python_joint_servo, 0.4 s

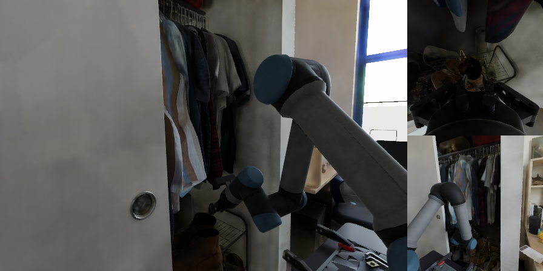R joints -187 -46 124 -214 -89 0, 631 61 -17, 70 -8 -71, -12 -99 -1, 40. Camera 23 579 395, 79 -60 -11, -60 -80 -3
arm.servo_j([-3.262, -0.801, 2.172, -3.731, -1.561, 0.002])
arm.gripper.move(0.040)

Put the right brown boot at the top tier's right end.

arm.servo_j([-3.280, -0.789, 2.158, -3.725, -1.552, -0.002])
arm.gripper.move(0.041)
